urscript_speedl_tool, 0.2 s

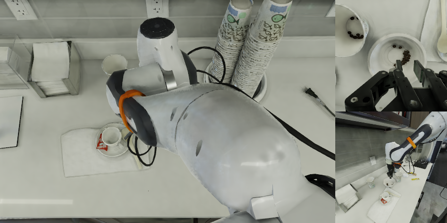R -35 756 394, -2 100 0, -95 -2 -30, 28. Camera 893, -1 89 45, 100 1 0

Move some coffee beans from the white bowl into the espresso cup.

speedl(in_tool([-0.092, -0.009, 0.069, 0.04, 0.02, -0.07]), a=5)
rq_move(186)
